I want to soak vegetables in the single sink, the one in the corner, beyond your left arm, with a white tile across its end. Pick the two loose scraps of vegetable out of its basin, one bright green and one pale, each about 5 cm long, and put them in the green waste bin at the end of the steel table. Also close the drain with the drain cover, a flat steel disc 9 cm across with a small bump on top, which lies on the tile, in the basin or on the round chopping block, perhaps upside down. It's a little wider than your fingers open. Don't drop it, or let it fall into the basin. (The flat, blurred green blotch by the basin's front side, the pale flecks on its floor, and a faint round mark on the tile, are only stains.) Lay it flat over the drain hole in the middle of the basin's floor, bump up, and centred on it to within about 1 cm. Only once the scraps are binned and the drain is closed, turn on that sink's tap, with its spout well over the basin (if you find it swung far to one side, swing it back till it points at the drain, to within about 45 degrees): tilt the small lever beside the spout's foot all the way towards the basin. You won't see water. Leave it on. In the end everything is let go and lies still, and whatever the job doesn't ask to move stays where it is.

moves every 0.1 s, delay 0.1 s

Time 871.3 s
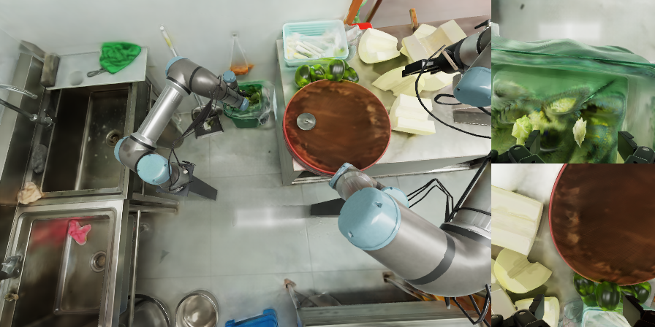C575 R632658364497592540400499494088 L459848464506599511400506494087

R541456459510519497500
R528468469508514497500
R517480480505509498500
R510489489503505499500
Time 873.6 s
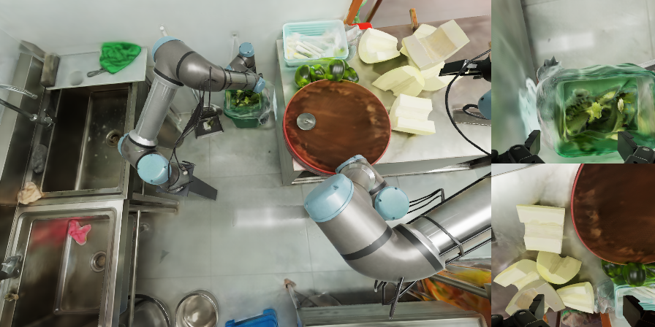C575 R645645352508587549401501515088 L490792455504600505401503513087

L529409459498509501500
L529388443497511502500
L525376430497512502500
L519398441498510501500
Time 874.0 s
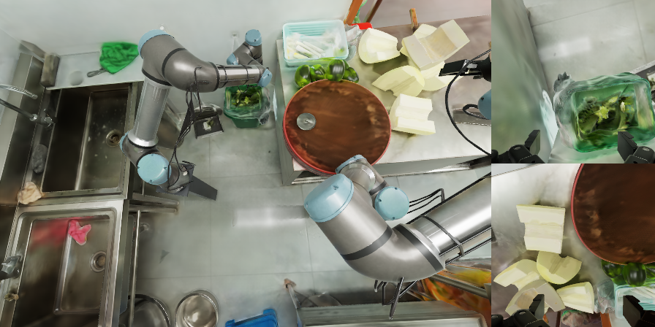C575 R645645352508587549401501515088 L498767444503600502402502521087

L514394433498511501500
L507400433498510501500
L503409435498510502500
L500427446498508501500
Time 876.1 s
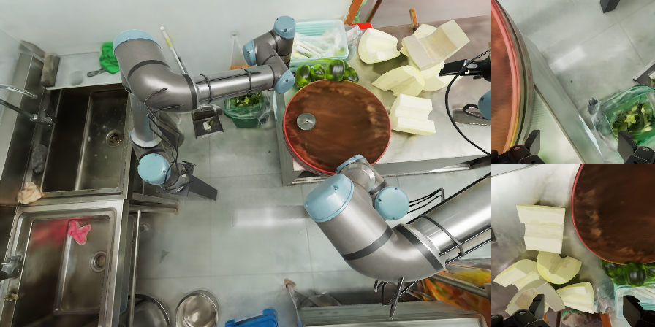C575 R645645352508587549401501515088 L527724401501600499414501550087

L584497416500520501500
L589497399500522501500
L575498408500519501500
L555499429500514500500
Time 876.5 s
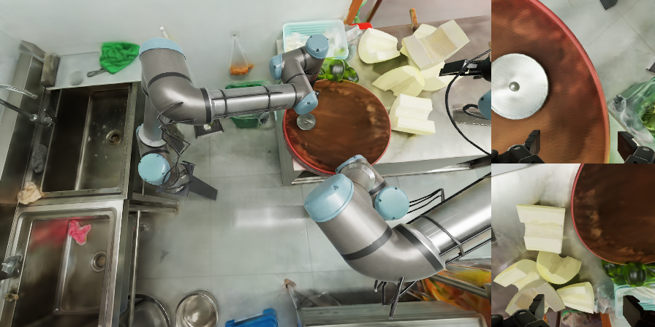C575 R645645352508587549401501515088 L550722379500600500424500565087

L535500453500509500500
L519501474500505500500
L509502488
L505502494
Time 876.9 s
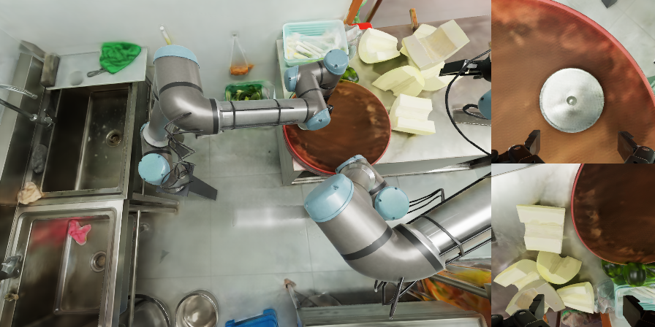C575 R645645352508587549401501515088 L560722365500600500431500572087

L502502498
L501502499
hold
hold
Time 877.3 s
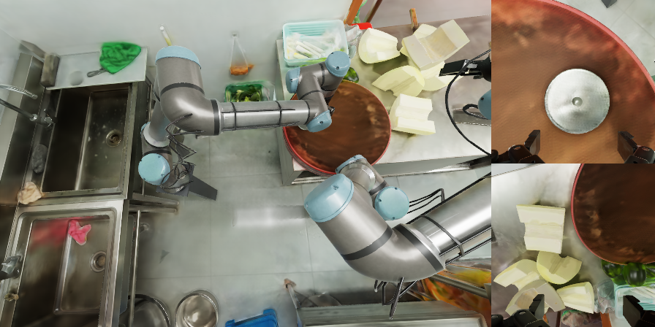C575 R645645352508587549401501515088 L561722364500600500431500573087

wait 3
L500505501
L500511500
L500517500
L500522499
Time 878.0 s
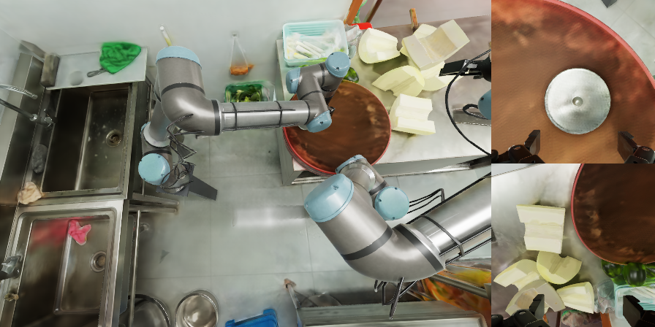C575 R645645352508587549401501515088 L562723364500600500431500573087

L500524499
L499523498
L498522497
L496517496
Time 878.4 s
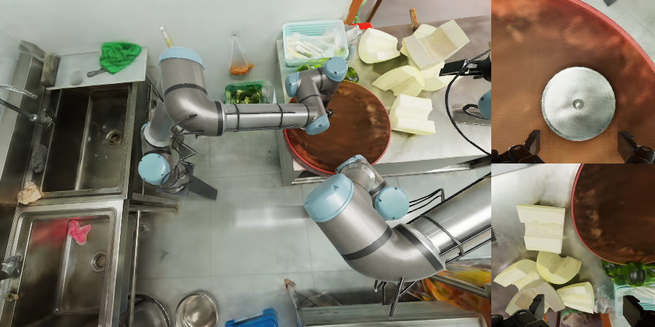C575 R645645352508587549401501515088 L562729364500600500431500573087

L495513494
L493509493
L492506492
L494502493
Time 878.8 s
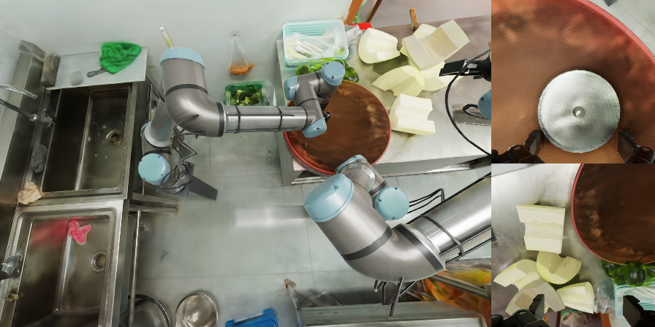C575 R645645352508587549401501515088 L560732363500600500431500573087

L496500495
L498499497
L499499498
L500498499500500500481
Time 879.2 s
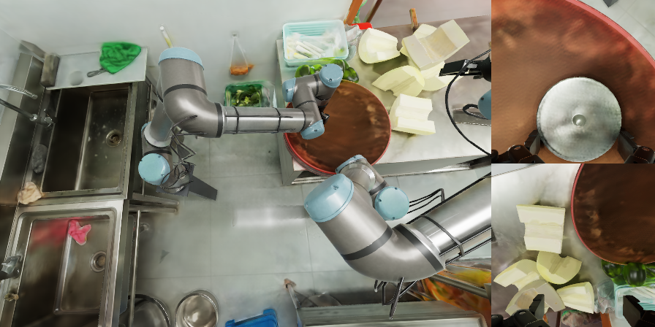C575 R645645352508587549401501515088 L559733361500600500431500573087

L500498499500500500481
L500498499500500500481
hold
L500499500500500500483
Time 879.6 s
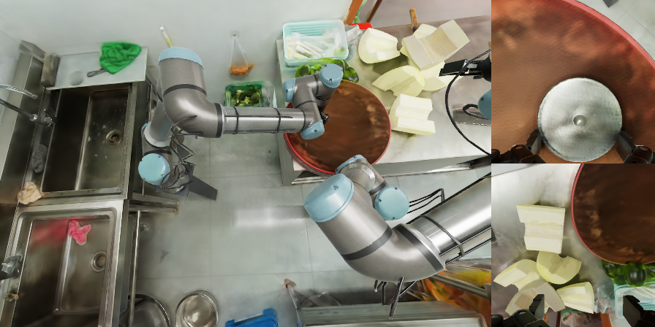C575 R645645352508587549401501515088 L559733361500600500431500573085

L500499500500500500483
L500500500500500500483
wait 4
L500495500
L500490500
L500484500
L500480500
L500477500
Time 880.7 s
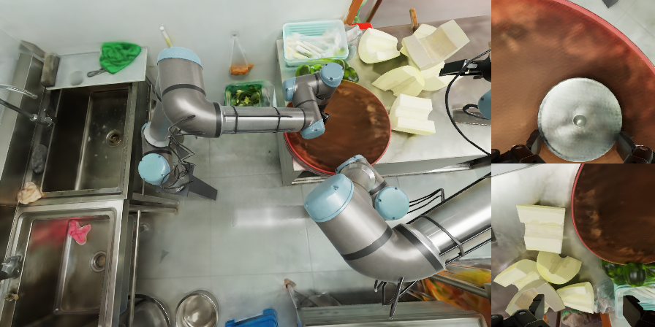C575 R645645352508587549401501515088 L559731361500600500431500573085

L500476500
L500481500
L500487500
L500492500
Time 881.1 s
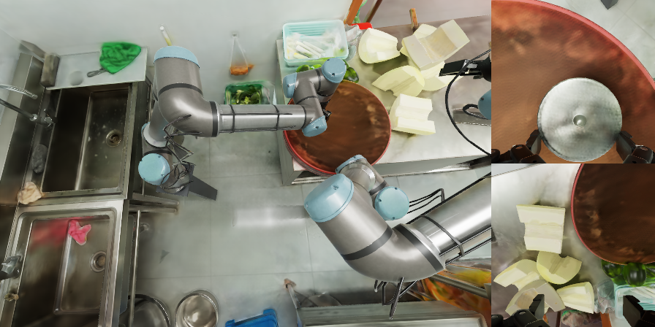C575 R645645352508587549401501515088 L559726361500600500431500573085

L500496500
hold
hold
hold
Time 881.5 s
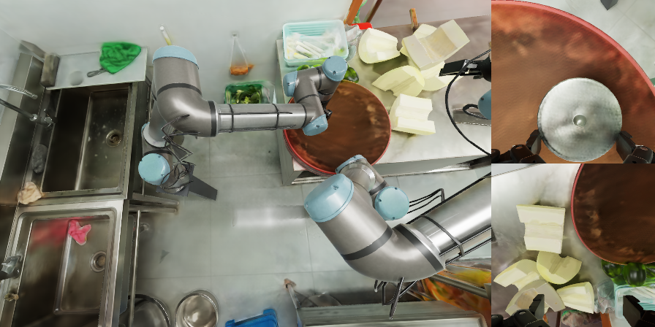C575 R645645352508587549401501515088 L559724361500600500431500573085

L497501506
L487499522500497500490
L471496546501492500490
L448493575501487500490
L422489601501481501490
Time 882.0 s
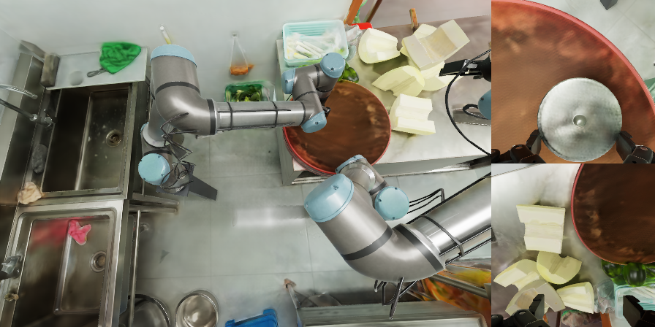C575 R645645352508587549401501515088 L556723366500600500430500571085

L432491586500484501490
L410489600500480501490
L430492574500485501490
L403490591500480501490
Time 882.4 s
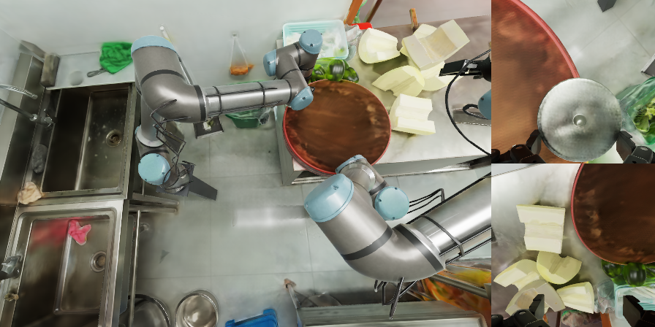C575 R645645352508587549401501515088 L539720388499600500420499560085

L423493569500484501490
L389490586500478502490
L411493565500483502490
L375490579500477502490
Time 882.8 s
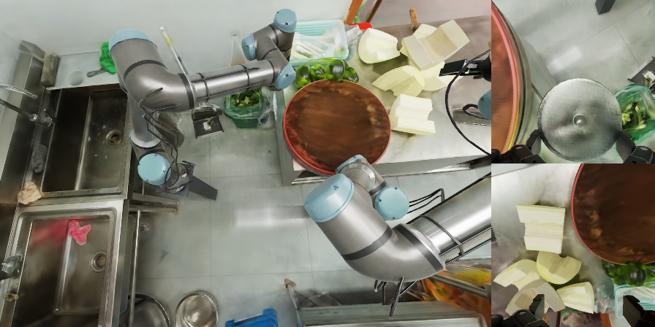C575 R645645352508587549401501515088 L518718407499600500412499547085

L401492559500482501490
L364490569500476502490
L392492551500481501490
L355490555500475502490
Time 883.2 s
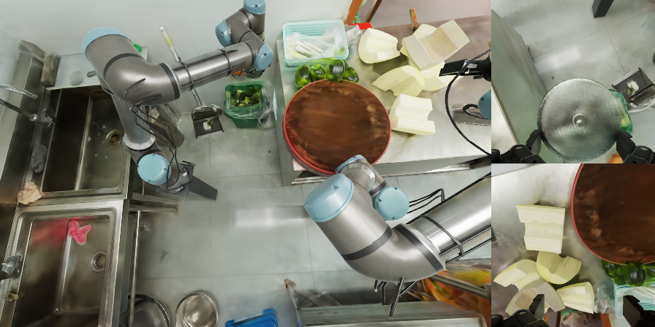C575 R645645352508587549401501515088 L491715424497600500405498531085

L386493539500481501490
L350491539499475502490
L384494527499481501490
L350492522499475501490
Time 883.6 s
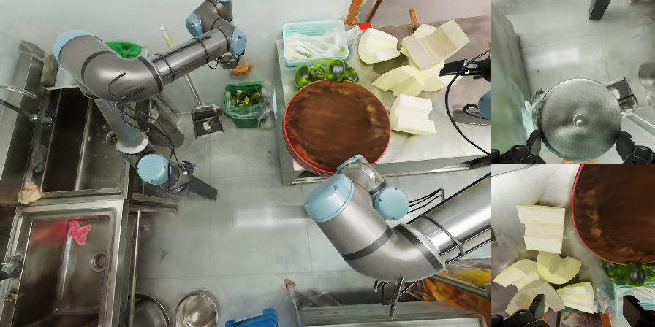C575 R645645352508587549401501515088 L461713435496600499401497513085

L384494514499480501490
L354493506499475501490
L388495501499481501490
L362494491499476502490
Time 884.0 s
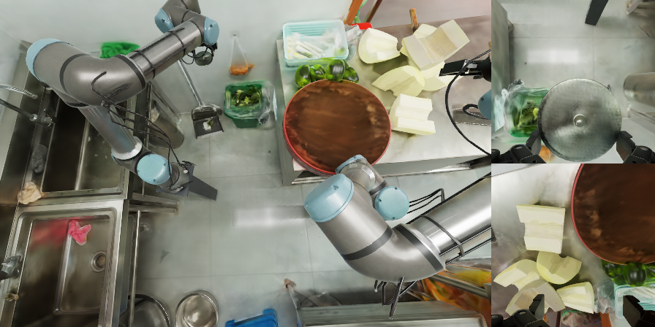C575 R645645352508587549401501515088 L429711440496600498400496495085

L395496490499482501490
L373496479499478501490
L362495468499475501490
L387497471499480501490
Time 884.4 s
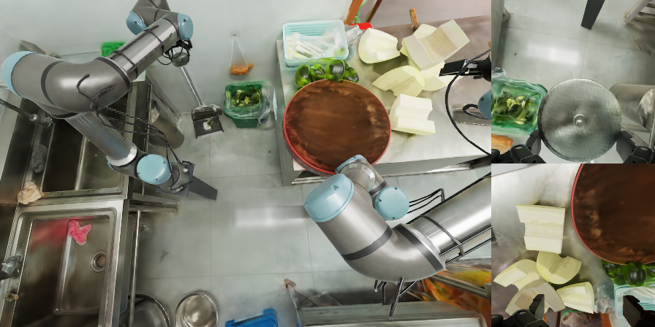C575 R645645352508587549401501515087 L400709437496600497403495477085

L383497462499478501490
L389497456499478501490
L394498452499479501490
L408498453499481501490
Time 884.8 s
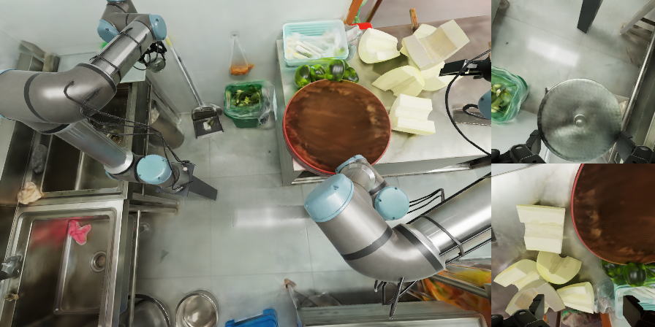C575 R645645352508587549401501515087 L371708429496600495409494460085

L431499462499486501490
L455500473499490501490
L474501484499494500490
L486502491499497500490
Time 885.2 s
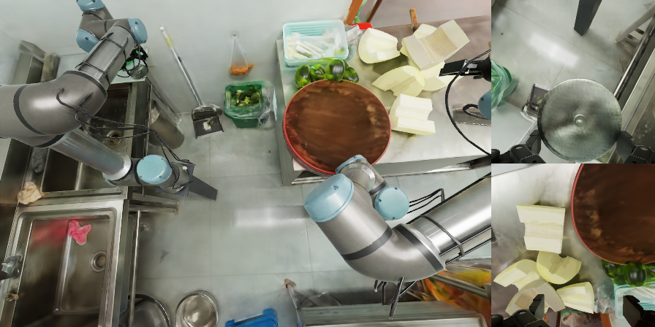C575 R645645352508587549401501515087 L353707420496600494415493448085

L493502495
L497502497
L498502498
L499502498
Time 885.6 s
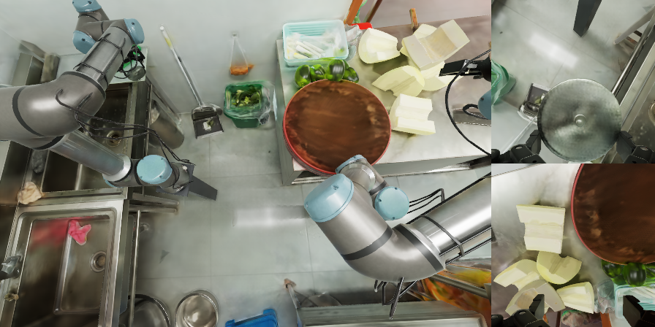C575 R645645352508587549401501515087 L351707418496600494416493446085

hold
hold
hold
hold
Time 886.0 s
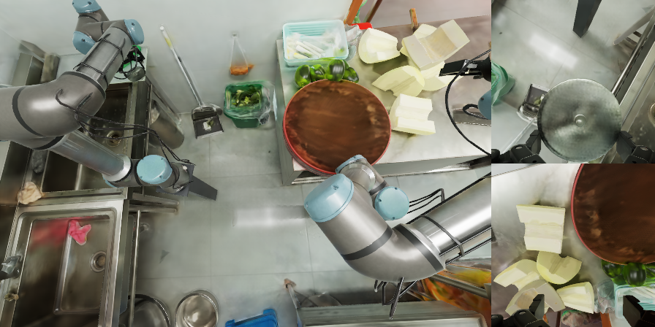C575 R645645352508587549401501515087 L350708418496600493416493446085

L494505503501499500490
L475519509501494500490
L445541515501488500490
L408569518502480499490
L418560515502482499490
L389583508502477499490
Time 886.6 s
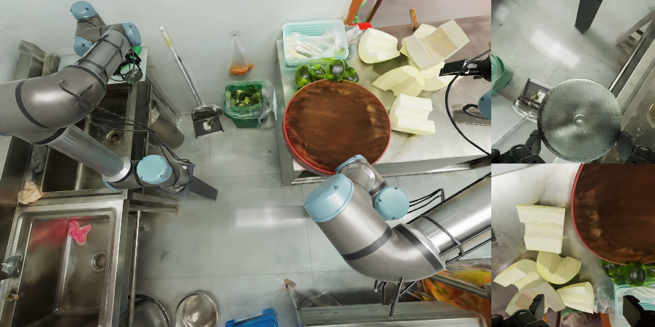C575 R645645352508587549401501515087 L339716421497600494421494439085

L414564503502482499490
L385589490502477499490
L410570489502482500490
L381598470502476500490
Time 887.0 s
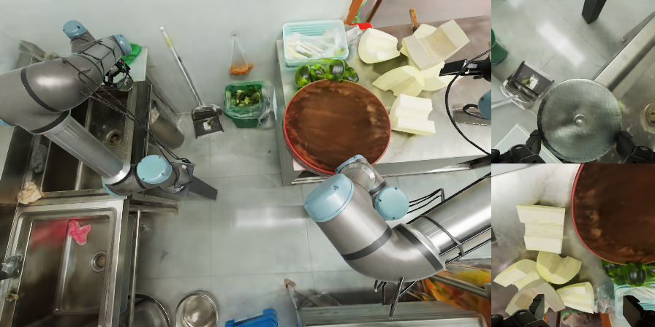C575 R645645352508587549401501515087 L315734422499600495432495427085

L408577473502481500490
L384603450502476500490
L411580457502481500490
L395602434502477500490
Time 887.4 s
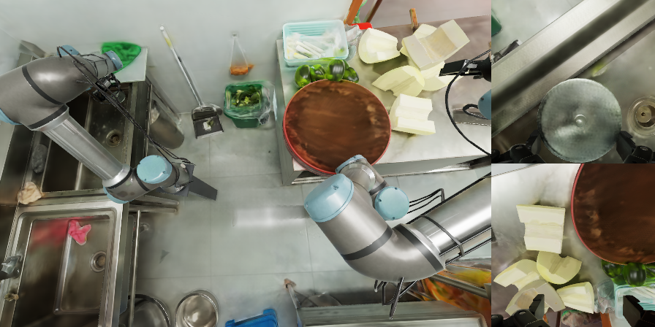C575 R645645352508587549401501515087 L290755414500600496446497416085

L421579446502482500490
L412596425502479500490
L435573441502484500490
L432583426502482500490
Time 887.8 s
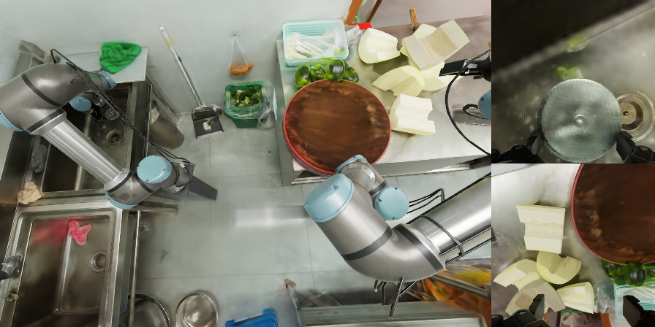C575 R645645352508587549401501515087 L269777400500600498461498408085

L439581423502482500490
L449571431502484500490
L465551449501489500490
L479532468501493501490
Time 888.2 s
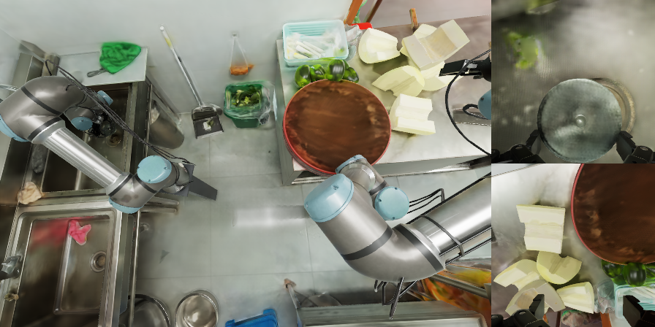C575 R645645352508587549401501515087 L254795382501600499475500403085

L489517483500496501490
L494508493
L497504497
L498502499
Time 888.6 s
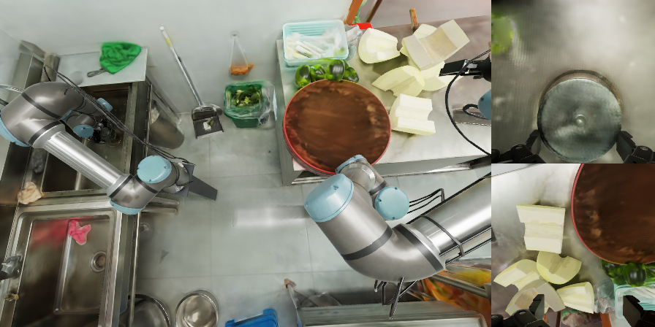C575 R645645352508587549401501515087 L250801377500600500479500402085

hold
hold
hold
hold
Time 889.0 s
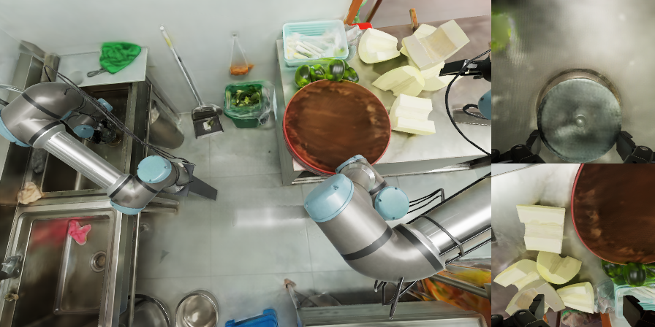C575 R645645352508587549401501515087 L250802376500600500480500402085

L501506500
L501512499
L501517499
L501520499
L501519499
L501516499
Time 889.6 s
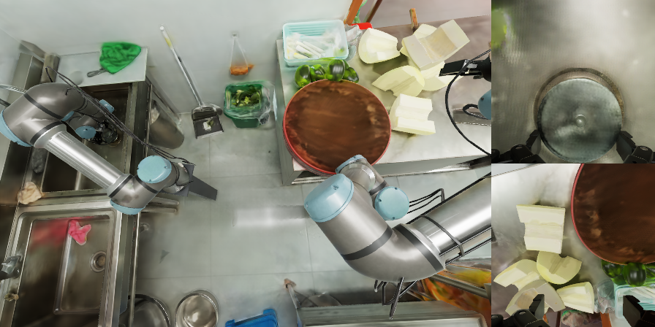C575 R645645352508587549401501515087 L250805376500600500480499402085

L501513500
L501511500
L500507500
L500505500
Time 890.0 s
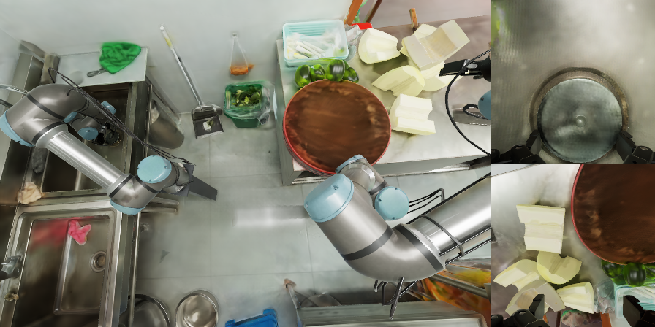C575 R645645352508587549401501515087 L250808376500600500480499402085

L500503500
hold
L501501500500500499514
hold
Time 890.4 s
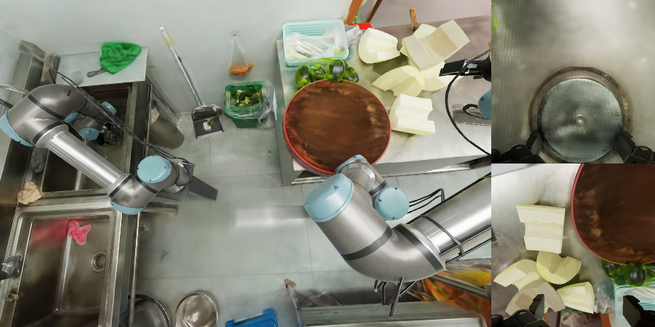C575 R645645352508587549401501515087 L250809376500600500480499402085

hold
hold
hold
hold
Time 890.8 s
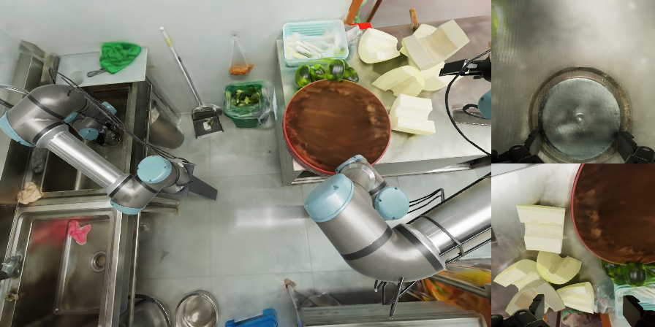C575 R645645352508587549401501515087 L250809376500600500480500402087

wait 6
L496498501
L492497501
L490492502
L489488502
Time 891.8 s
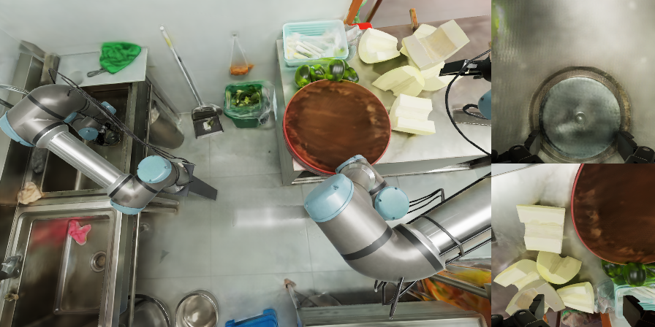C575 R645645352508587549401501515087 L250809376500600500480500402087

L491484501
L493479501
L495479501
L497478501
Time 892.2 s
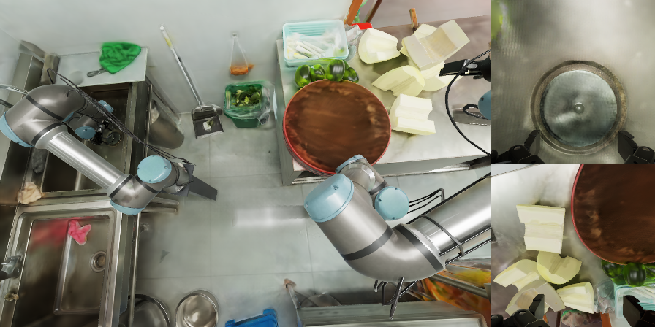C575 R645645352508587549401501515087 L248806377501600499480500402087

L498477501
L499480500
L500479500
L500478500
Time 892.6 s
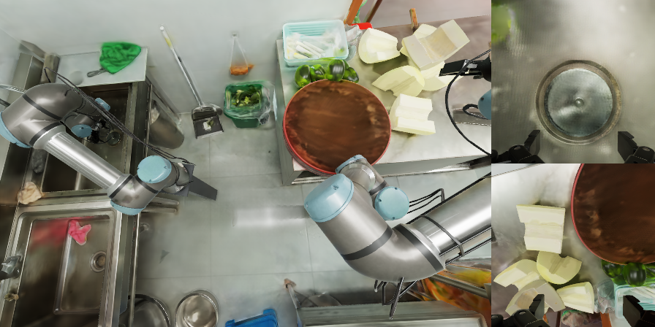C575 R645645352508587549401501515087 L247801377501600500480500402087

L500481500
L500485500
L500490500
L500494500
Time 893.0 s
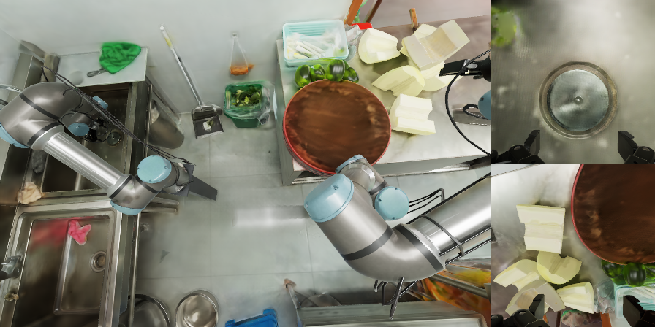C575 R645645352508587549401501515087 L247797377501600500480500402087

L500496499
L500498499
hold
hold
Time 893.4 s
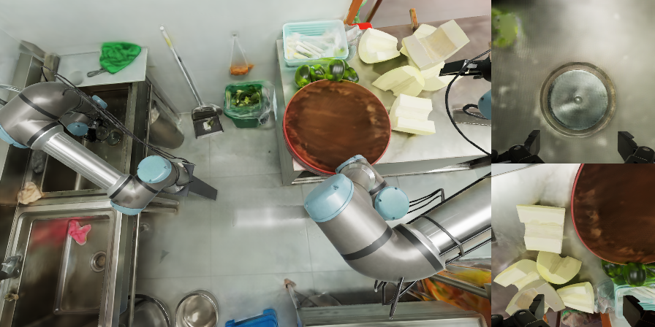C575 R645645352508587549401501515087 L247796377501600500480500402087

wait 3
L497499501500501502500
L491495504500502507500
L481487508500504514500
L470476513499506522500
L459463518499507531500
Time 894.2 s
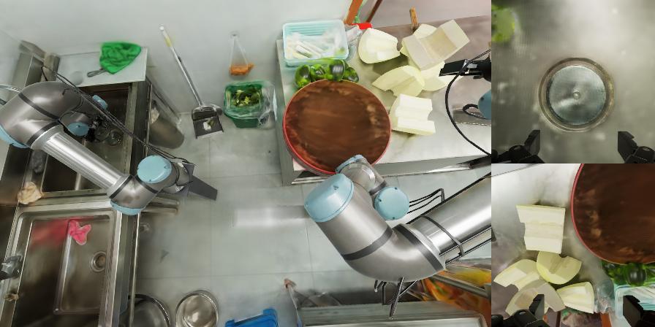C575 R645645352508587549401501515087 L245795377495600499479498402087

L452447522498507539500
L448430525499505545500
L450413525500503549500
L456398523501501551500
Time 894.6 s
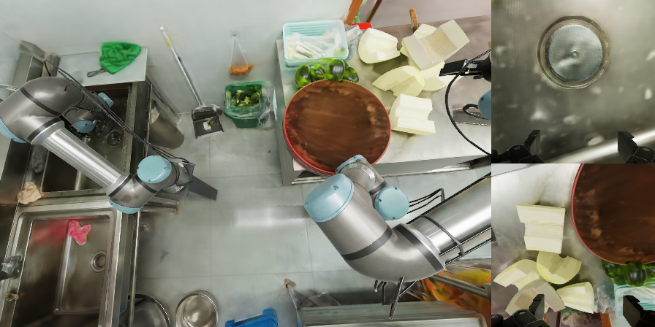C575 R645645352508587549401501515087 L234784382466594499475490404087

L465387518502498552500
L476381511504495550500
L488381504506492547500
L499387497507491542500
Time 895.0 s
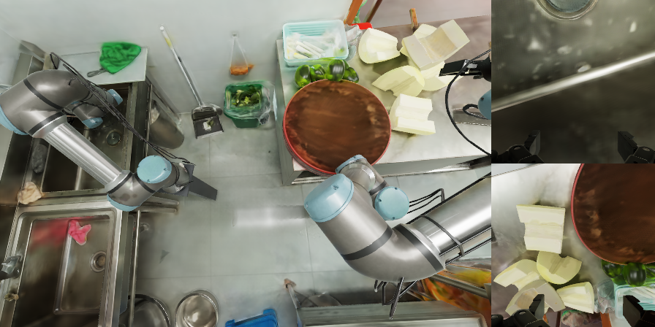C575 R645645352508587549401501515087 L224758386430571499482481404087

L507400491508490536500
L511418489507491529500
L511440489506493521500
L508461492504495513500
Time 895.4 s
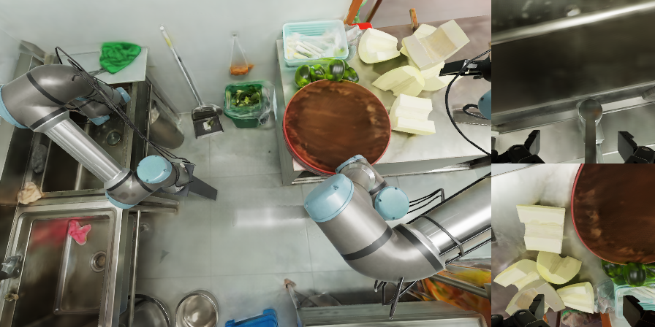C575 R645645352508587549401501515087 L224733385411546496495483402087

L505478496502497508500
L503489498501499504500
L502495500
L501498501
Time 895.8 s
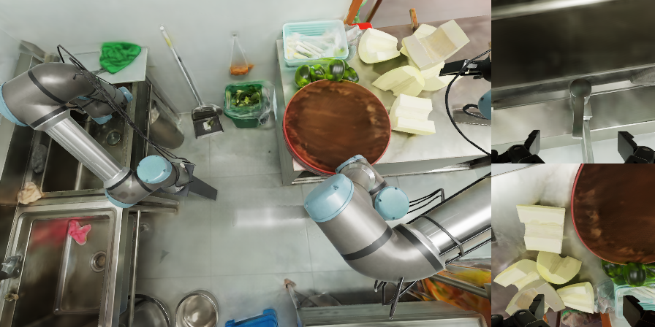C575 R645645352508587549401501515087 L225726383408538495500485401087

hold
hold
hold
L495502500500500500460
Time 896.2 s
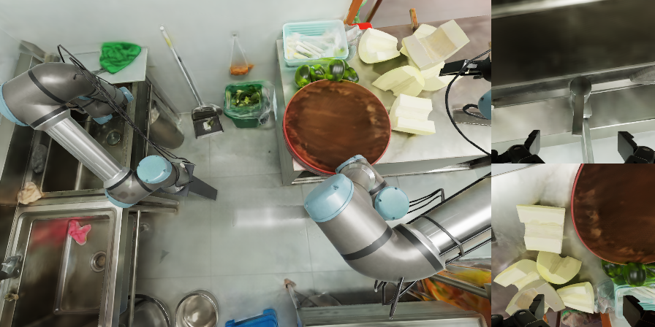C575 R645645352508587549401501515087 L226726383407537495499485401087

L489504499500500500460
L483506498500500500460
L479508497
L477509496500500499467
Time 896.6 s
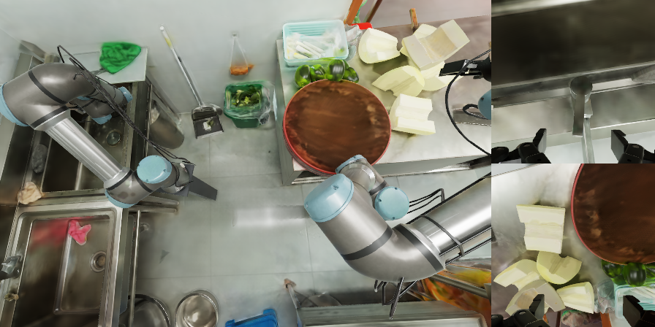C575 R645645352508587549401501515087 L224726383407537495499485401068

L480507496500500499481
L481508497500500499494
L482508497500500500494
L482508498
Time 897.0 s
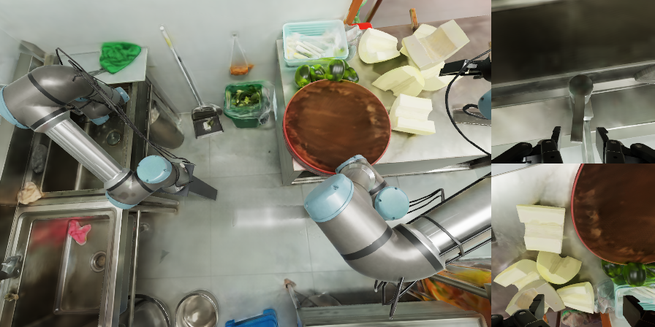C575 R645645352508587549401501515087 L219728383407537495499485401042

L482508498
L486507499
L490505499
L494504499500499500460
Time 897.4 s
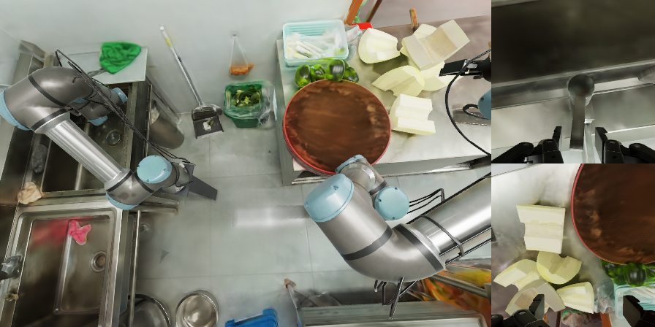C575 R645645352508587549401501515087 L215729382407537495499485401041

L497502499500499499460
L498502499500500499460
L499502499
L499501499500500500471
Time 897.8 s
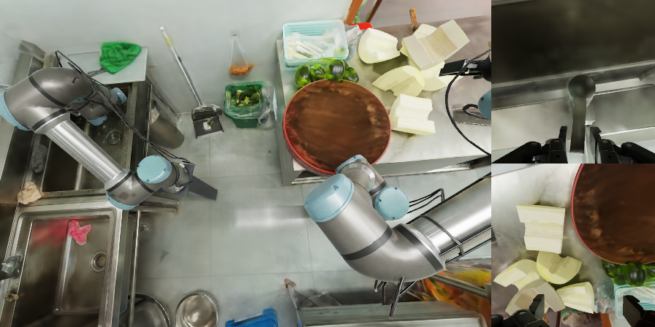C575 R645645352508587549401501515087 L214730382407537495499485401023

L500500498500500500482
L500500498500500500482
L500500498500500500482
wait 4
L503503498
L507505497
L507506497
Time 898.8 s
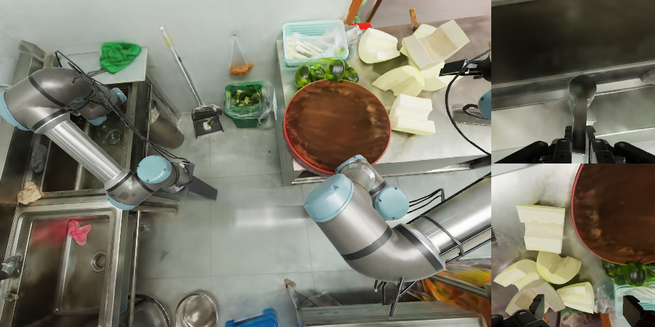C575 R645645352508587549401501515087 L214730383407538495499485401018

L509508497
L509509496
L510510496
L510510496
